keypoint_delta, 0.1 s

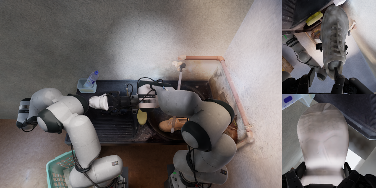R -242 897 518, -100 8 1, 4 56 -83, 86. L -378 902 487, 99 -11 -2, -4 -55 83, 48. Camera 1102, -1 84 55, 100 1 0

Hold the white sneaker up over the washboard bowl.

R500500500501522467498477533 L512489494501506511502511503
